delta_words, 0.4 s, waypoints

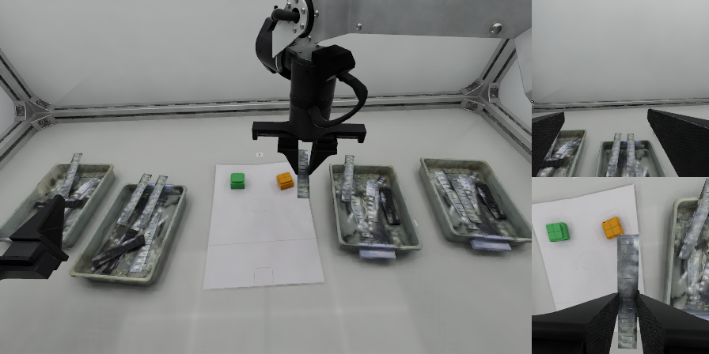R 57 319 317, 0 100 0, 100 0 -8, 19. L -310 251 198, 3 0 100, 100 -1 -3, 88. Camera 456, -2 73 68, 100 3 0

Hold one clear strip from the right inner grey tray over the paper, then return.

R right 128 down 51 away 3 tipaway 0 close 12 L right 0 tipaway 0
